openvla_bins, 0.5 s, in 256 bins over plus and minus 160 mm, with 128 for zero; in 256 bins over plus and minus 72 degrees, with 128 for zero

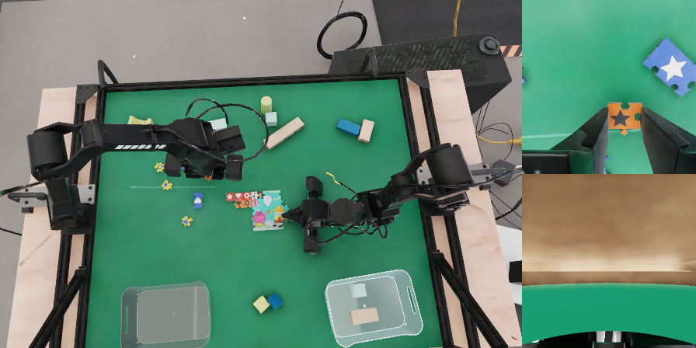R 65 108 971, -90 7 44, -7 95 -29, 0. L -136 2 987, 2 30 95, 100 6 -4, 21. Camera 971, -1 -29 -96

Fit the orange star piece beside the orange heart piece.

128 128 128 128 128 128 0 168 181 116 127 125 116 50
